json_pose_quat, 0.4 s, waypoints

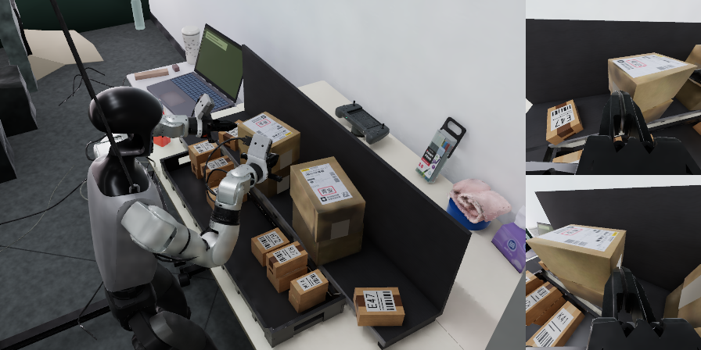R 386 32 202, 84 51 -19, 51 -86 0, 0. L 346 209 208, 96 -22 -17, -22 -97 1, 0. Camera -117 -874 994, 35 69 -64, 89 -46 -1
{"right": {"position": [0.386, 0.032, 0.202], "rotation": [0.172, -0.743, -0.205, -0.614], "gripper": 0.000}, "left": {"position": [0.346, 0.209, 0.208], "rotation": [0.077, 0.759, -0.082, 0.641], "gripper": 0.000}}

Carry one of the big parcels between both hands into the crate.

{"right": {"position": [0.431, 0.046, 0.201], "rotation": [0.170, -0.742, -0.205, -0.615]}, "left": {"position": [0.391, 0.216, 0.204], "rotation": [0.074, 0.763, -0.083, 0.636]}}
